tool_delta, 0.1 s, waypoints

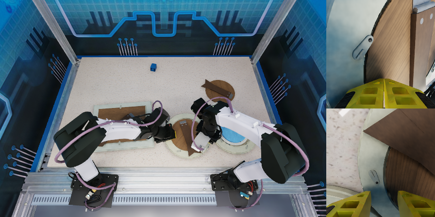R 197 794 291, 4 100 -6, -82 7 56, 27. L 47 813 308, 64 76 7, 76 -65 5, 0. Camera 844, 0 87 50, 100 0 0

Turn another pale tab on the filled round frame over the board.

R512492503494498503501 L497478504507500497500
